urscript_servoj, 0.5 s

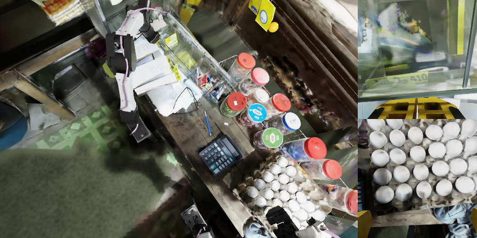R joints -12 78 98 -83 -5 -12, 278 -354 303, 47 -1 -88, 1 -100 2, 94. L joints 48 124 102 -57 13 44, 337 630 67, 30 -1 -95, 5 -100 3, 0. Camera 96 18 955, 12 18 -98, 84 -54 0
servoj([-0.2139, 1.3550, 1.7160, -1.4507, -0.0889, -0.2065]) # right
rq_move(0) # right
servoj([0.8452, 2.1654, 1.7868, -0.9950, 0.2338, 0.7653]) # left
rq_move(255) # left

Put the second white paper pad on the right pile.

servoj([0.8350, 2.1655, 1.7868, -0.9970, 0.2280, 0.7513]) # left
